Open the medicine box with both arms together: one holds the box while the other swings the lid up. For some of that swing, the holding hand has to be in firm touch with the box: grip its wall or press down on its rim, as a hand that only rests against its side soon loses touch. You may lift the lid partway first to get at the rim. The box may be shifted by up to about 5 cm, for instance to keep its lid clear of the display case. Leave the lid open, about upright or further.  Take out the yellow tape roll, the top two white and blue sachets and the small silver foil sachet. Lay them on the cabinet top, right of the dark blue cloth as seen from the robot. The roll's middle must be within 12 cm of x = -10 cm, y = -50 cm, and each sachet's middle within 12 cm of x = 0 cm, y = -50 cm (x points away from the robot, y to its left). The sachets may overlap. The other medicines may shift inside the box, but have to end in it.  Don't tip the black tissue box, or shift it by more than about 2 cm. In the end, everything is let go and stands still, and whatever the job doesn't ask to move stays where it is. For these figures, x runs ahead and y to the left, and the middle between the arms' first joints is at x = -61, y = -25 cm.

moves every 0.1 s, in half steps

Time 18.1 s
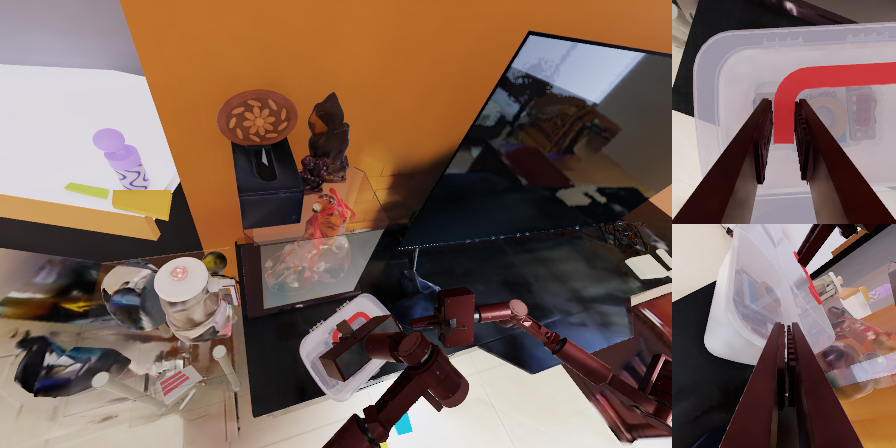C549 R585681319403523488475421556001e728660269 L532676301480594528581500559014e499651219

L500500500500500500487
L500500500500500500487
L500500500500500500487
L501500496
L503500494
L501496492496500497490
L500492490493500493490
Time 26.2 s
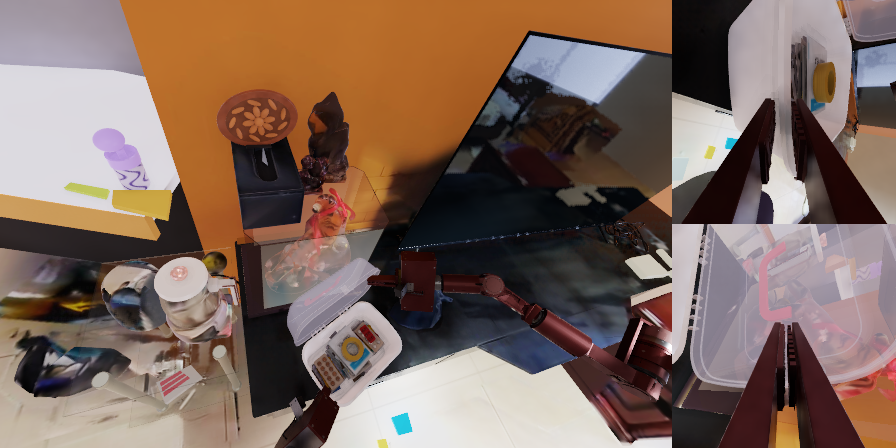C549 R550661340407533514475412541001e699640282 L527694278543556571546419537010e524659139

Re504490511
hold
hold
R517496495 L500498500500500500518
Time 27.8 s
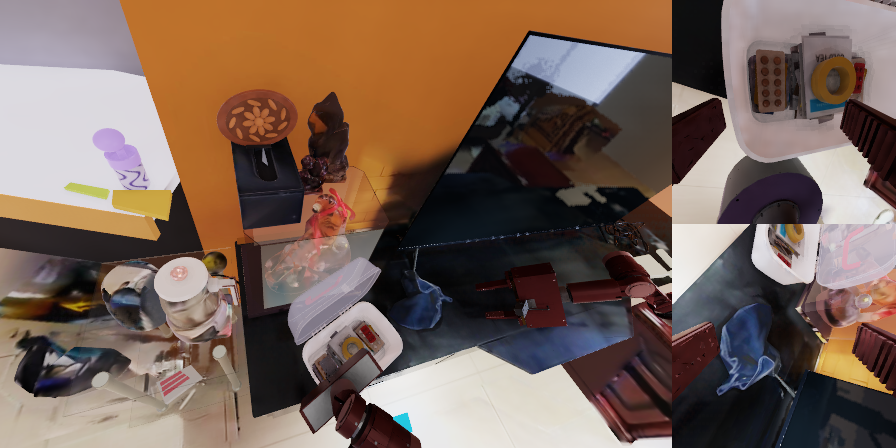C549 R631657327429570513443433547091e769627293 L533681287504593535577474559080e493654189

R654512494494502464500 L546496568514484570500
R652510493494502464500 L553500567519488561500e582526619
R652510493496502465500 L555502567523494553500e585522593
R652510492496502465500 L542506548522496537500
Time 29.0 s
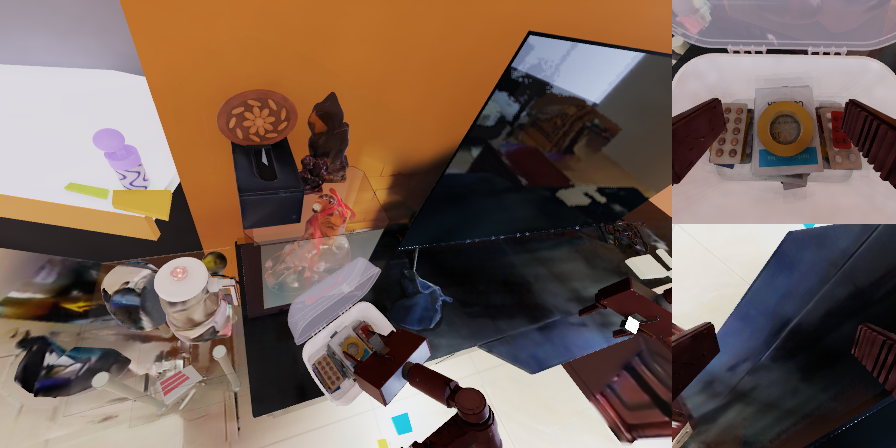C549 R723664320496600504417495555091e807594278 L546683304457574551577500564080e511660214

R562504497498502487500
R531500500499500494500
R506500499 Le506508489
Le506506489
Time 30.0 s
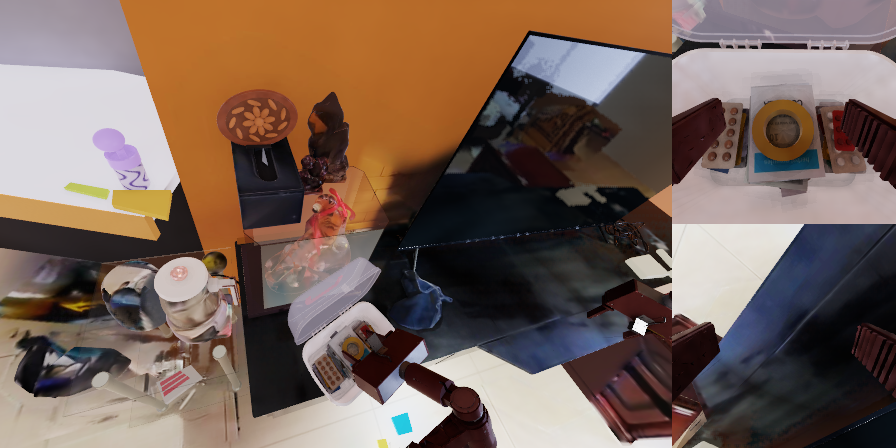C549 R729664320501600503417499555091e808593276 L546685305458574552578500563080e511661212

L497552508500504500500
L497544504
L498532500e506508479
L498516500500500500472e509508485
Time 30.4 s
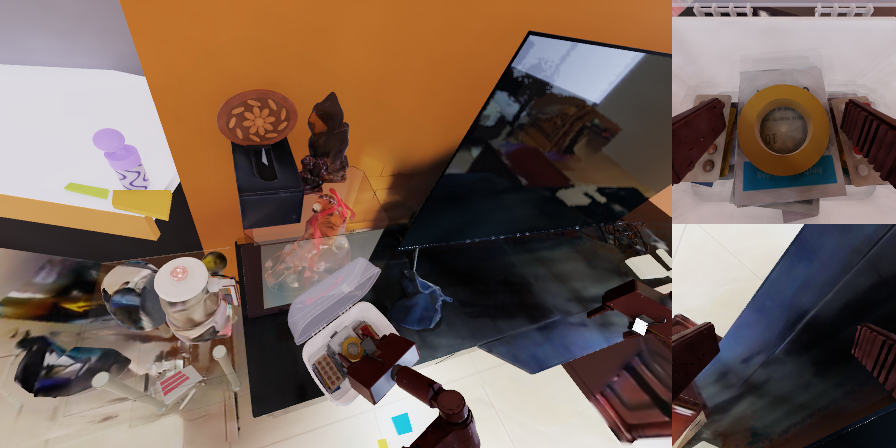C549 R729664320501600503417499555091e808593276 L545695305458574552579501562070e510661208

L500504498500500500472
L500500500500500500492
L500500500500500500494
L500500500500500500494
L500500500500500500494
L500490500500500500504
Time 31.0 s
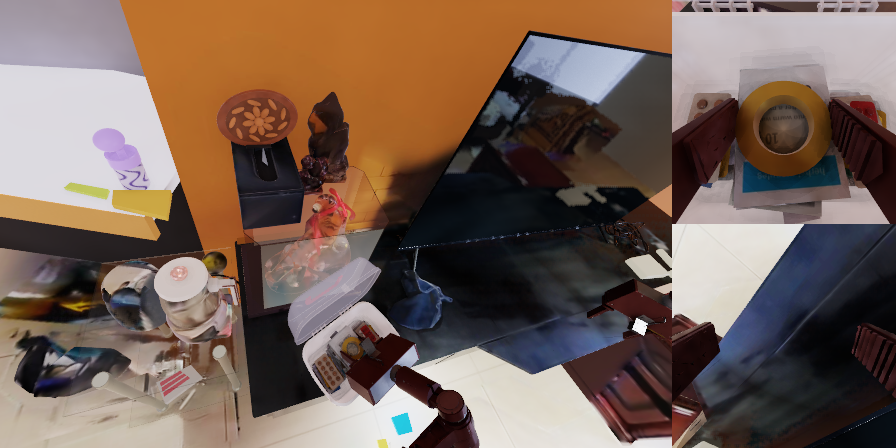C549 R729664320501600503417499555091e808593276 L545695305458574552578501562058e511662208

L500482500
L500468500
L500452500
L502460502
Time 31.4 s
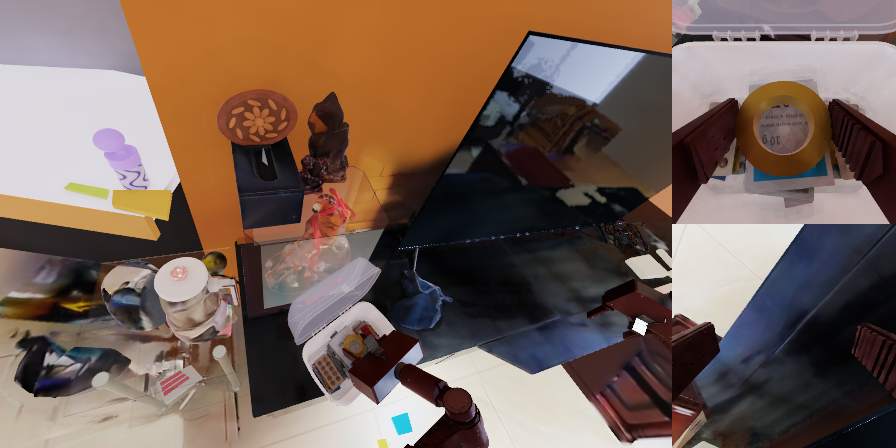C549 R729664320501600503417499555091e808593276 L545688305458574552579500562058e511661210

L500474502
L500488500e509506498
Le509506494
hold
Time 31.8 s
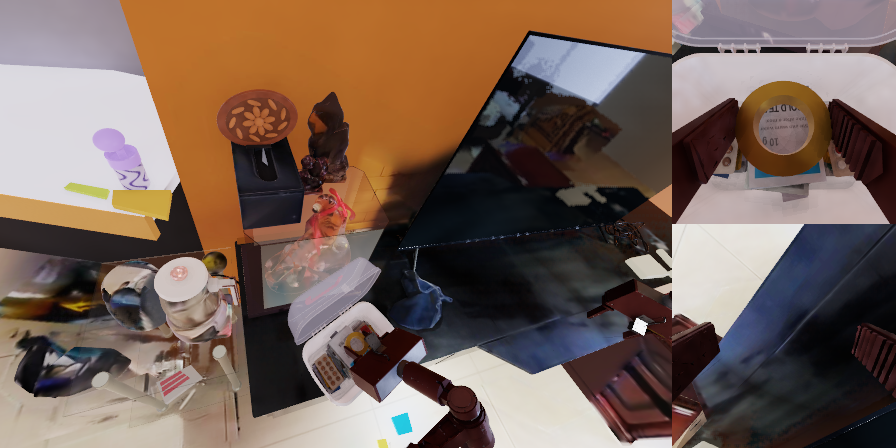C549 R729664320501600503417499555091e808593276 L545685305459574553579500562058e513662211

hold
hold
L513494506
L526488511
L561484520500512500500
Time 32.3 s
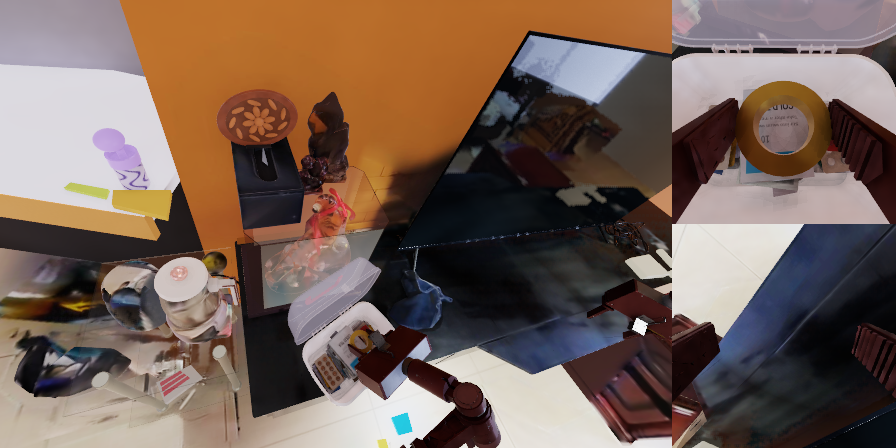C549 R729664320501600503417499555091e808593276 L549684307459574553579500561058e516662214

L591486525500524500500
L615492529502536500500
L631498530502544500500
L633498529500546500500e538500527
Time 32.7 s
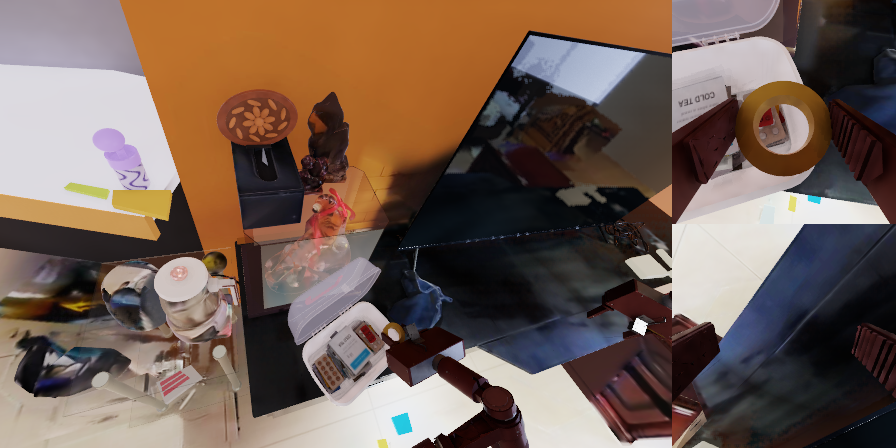C549 R729664320501600503417499555091e808593276 L575682313476574563593500536058e523662221

L633498531500546500500e539498530
L633500531500544498500
L633498531500544500500
L633502531500544500500
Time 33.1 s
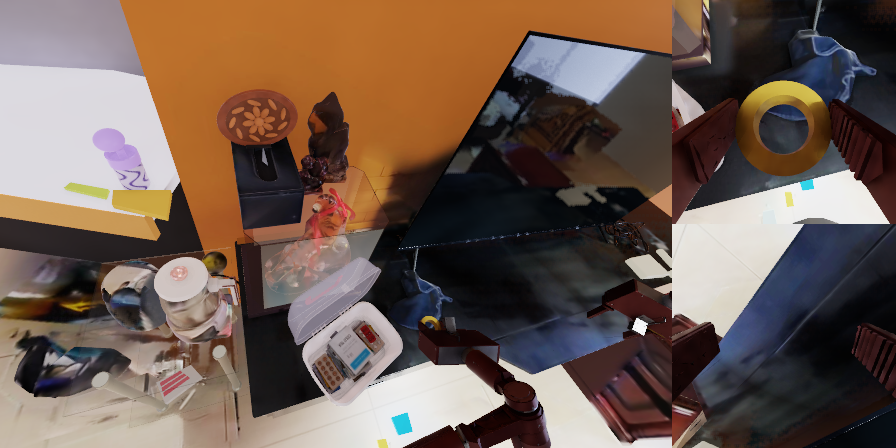C549 R729664320501600503417499555091e808593276 L604683320499574567600500501058e531660229

L633504531500542498500
L629516530500540500500
L626528532500540500500
L624540531500538500500
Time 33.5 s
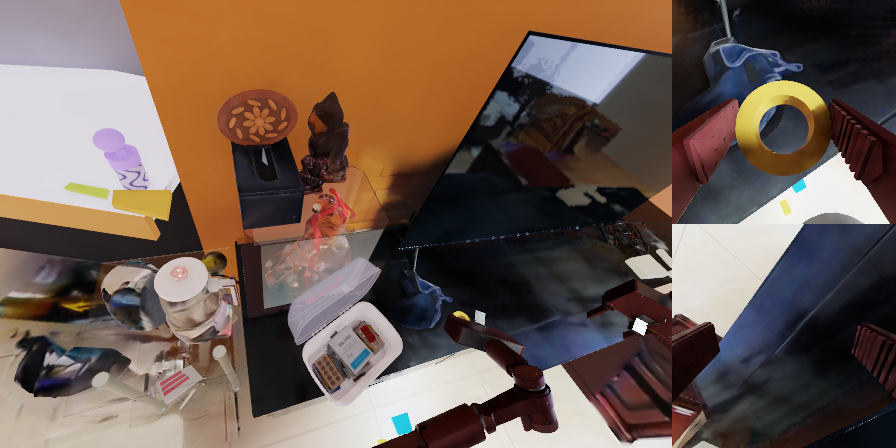C549 R729664320501600503417499555091e808593276 L632688327520574564596500470058e539656239

L623546529500536500500
L619550528500536498500
L613550527500534498500
L582550517500524500500
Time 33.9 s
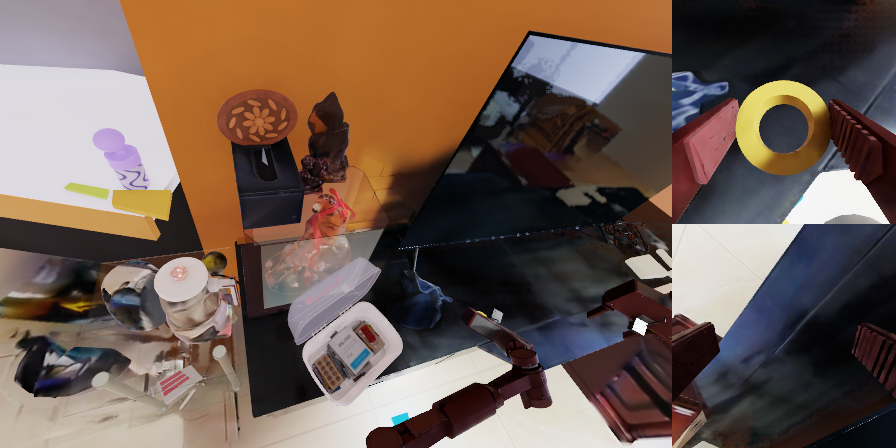C549 R729664320501600503417499555091e808593276 L657699332536574557585499447058e549652245

L551552511500514500500
L526554505500506500500
L506554501
L500538498
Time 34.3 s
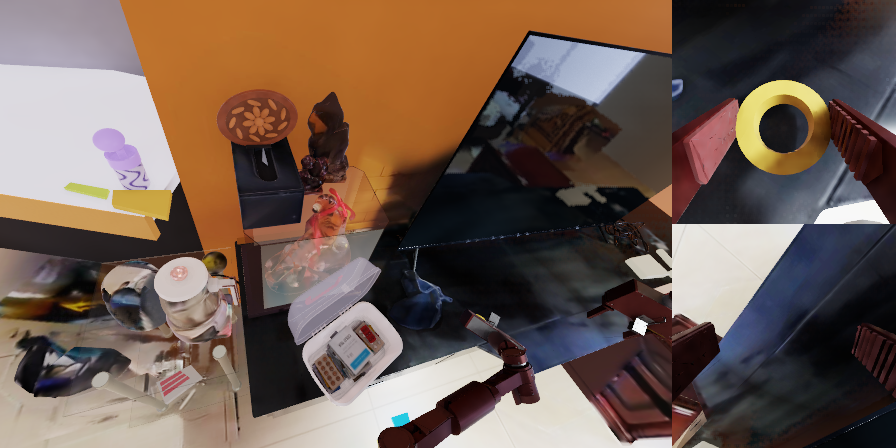C549 R729664320501600503417499555091e808593276 L661710334538574555582500443058e553652245

L500522498
L502510500e497496506
Le496494509
hold
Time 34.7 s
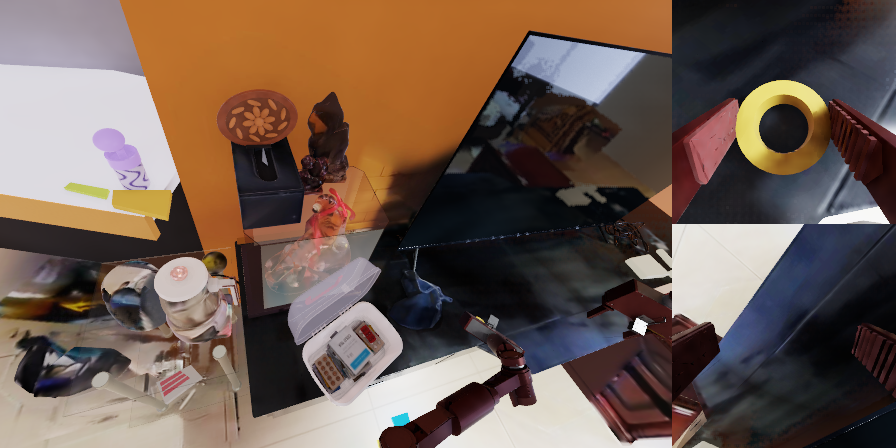C549 R729664320501600503417499555091e808593276 L662712333538574555582500443058e554652245

hold
L500502498
L500504498
L500506500
L500506500
L500504500
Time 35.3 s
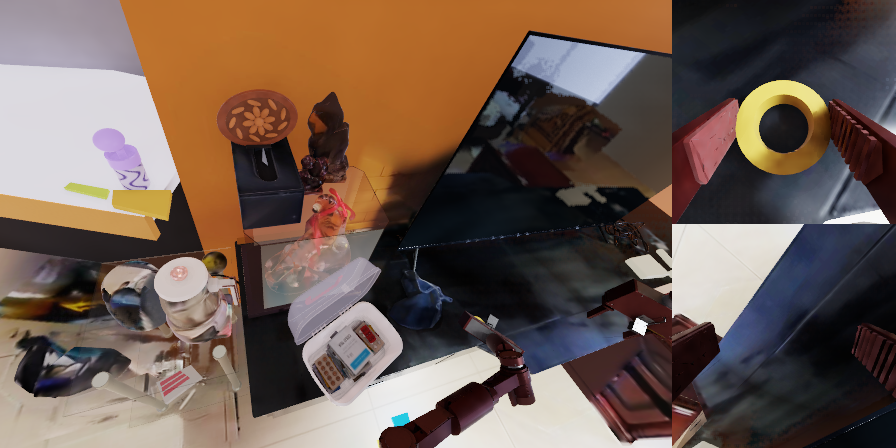C549 R729664320501600503417499555091e808593276 L662713334539574555582500443058e554651246

L500504500
L500506500e494492509
L502506498e494492511
L500500500
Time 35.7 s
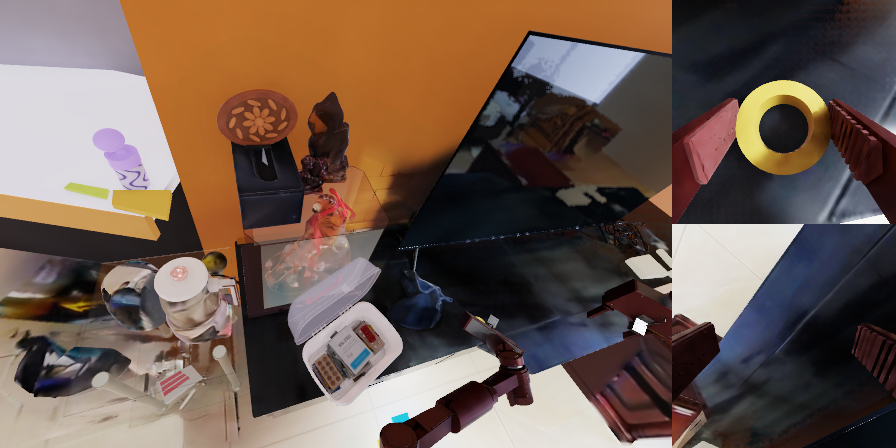C549 R729664320501600503417499555091e808593276 L662713334539574555582500443058e553650247

L500500500
hold
L500500498
L500498498
hold
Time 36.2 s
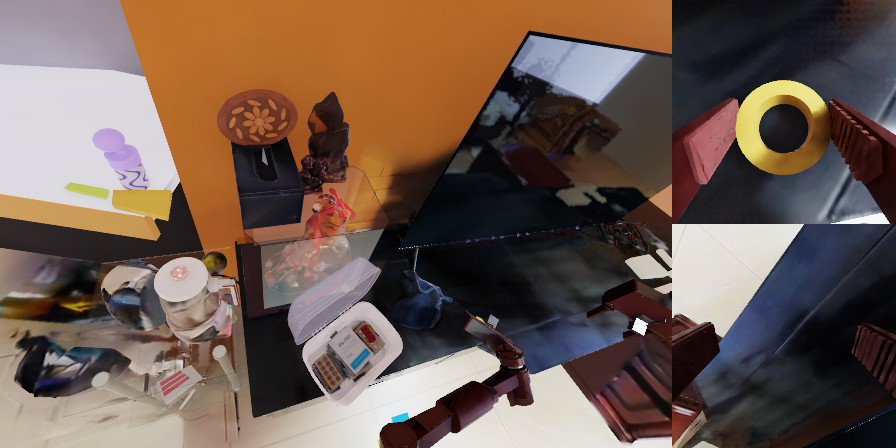C549 R729664320501600503417499555091e808593276 L662713334539574555582500443058e553650247

L500498500500500500516
L500500500500500500516
L500500500500500500505
hold
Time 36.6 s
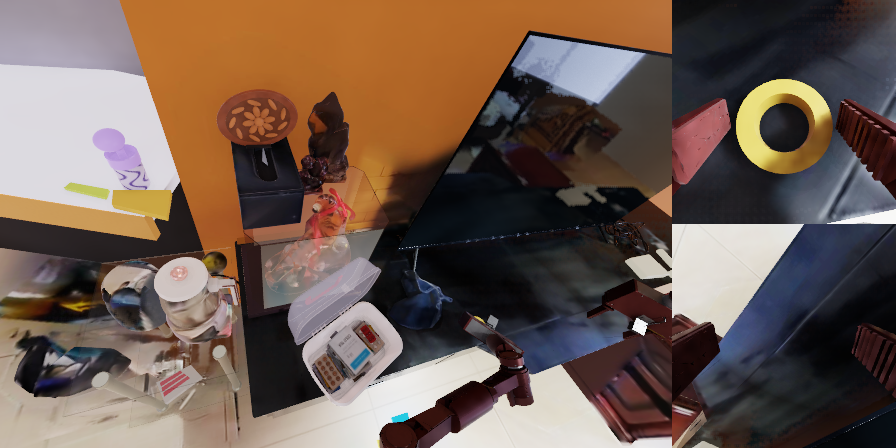C549 R729664320501600503417499555091e808593276 L662713334539574555582500443073e553650247

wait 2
L498486500
L498472498
L489442494500498500518
L477414492500494500518
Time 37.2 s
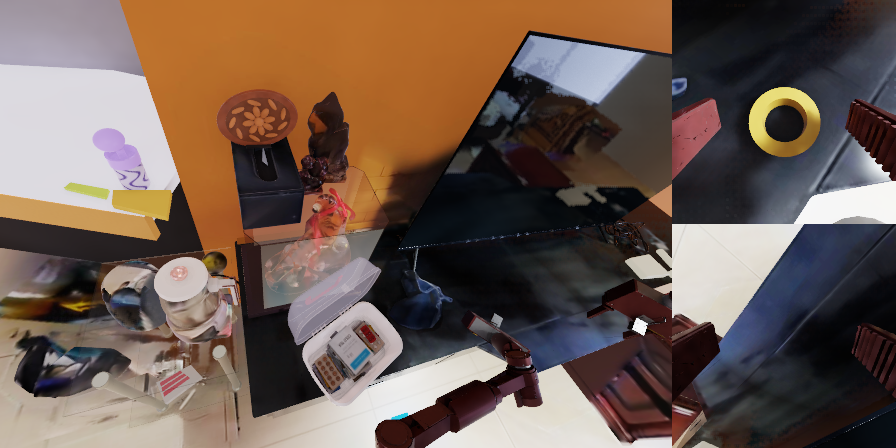C549 R729664320501600503417499555091e808593276 L660704332537574555583500444089e550650248

L435420486500480500500
L400434478500468500500
L384446477502464500500
L383450474502464500500
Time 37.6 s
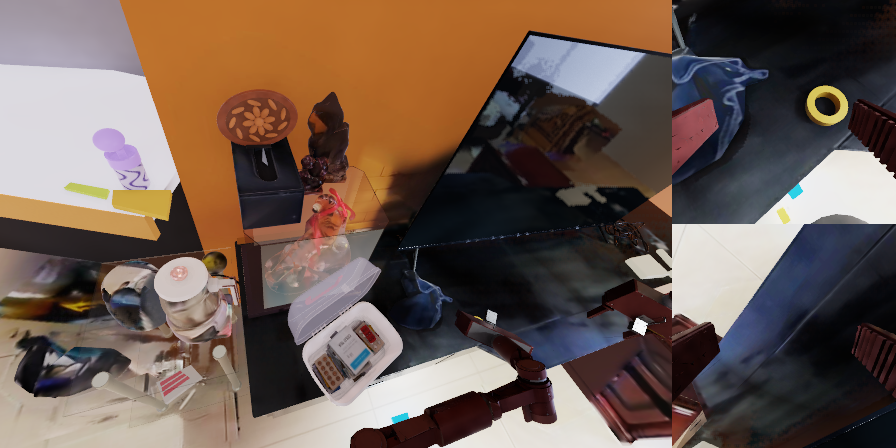C549 R729664320501600503417499555091e808593276 L639690328523574563594500465091e540652244

L379458472500462500500
L377462473500462500500
L375476471498460502500
L374486468500458500500
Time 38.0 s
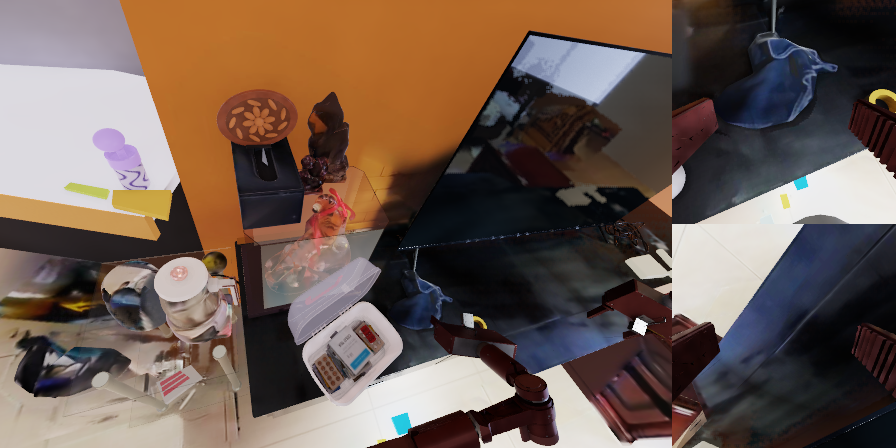C549 R729664320501600503417499555091e808593276 L615683322506574567600500491091e532655237

L374496468500458500500
L372502468500456500500
L371502470500454500500
L371502470500454500500
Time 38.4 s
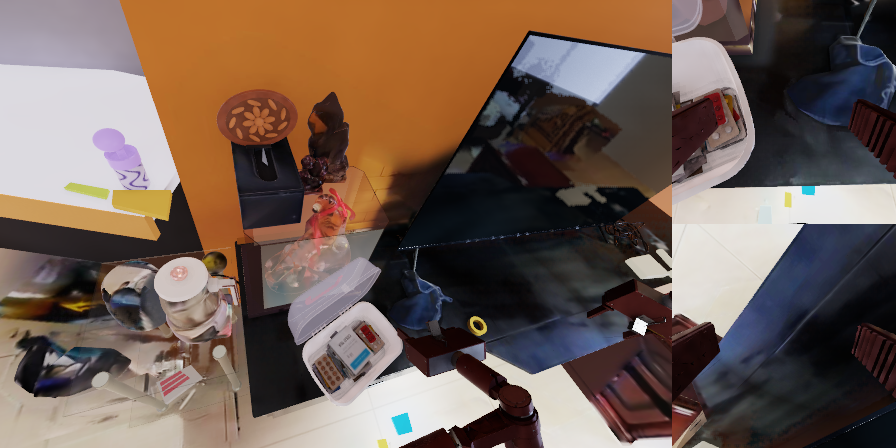C549 R729664320501600503417499555091e808593276 L587682316483574565597500525091e525659228

L372502468500454500500
L372502468498454502500
L383504472498460502500e487512461
L395506474500464500500e485512461
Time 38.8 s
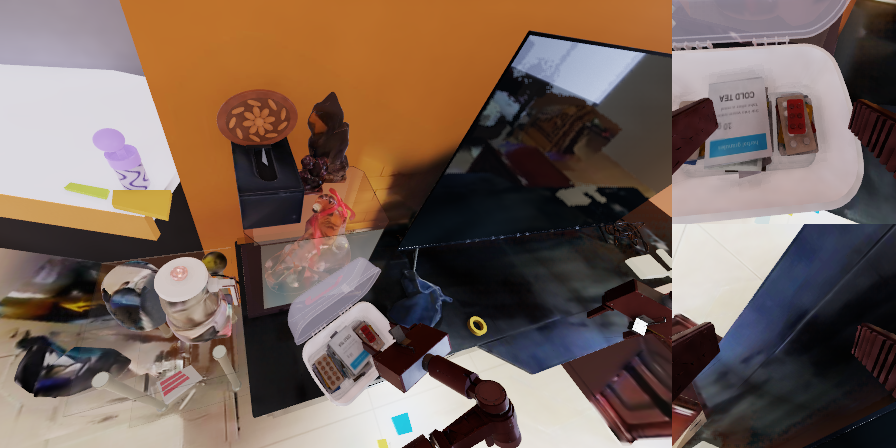C549 R729664320501600503417499555091e808593276 L557682309461574554581500559091e520662219

L425516478500476500500
L448522482500490500500
L464522485
L472522489
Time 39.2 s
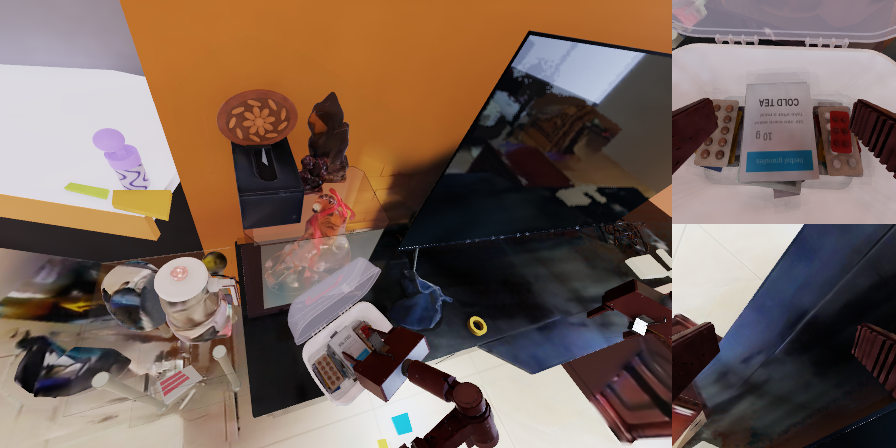C549 R729664320501600503417499555091e808593276 L546687305456574551576500565091e515662213

L487512495
L496504497
hold
hold
L499512504
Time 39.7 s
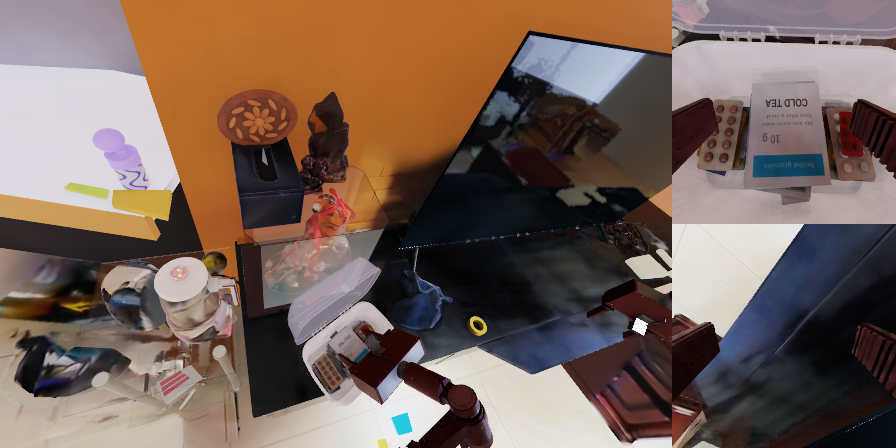C549 R729664320501600503417499555091e808593276 L545688305456574551576500565091e514662211

L499524508500496500500
L499534506
L499542506
L499534504
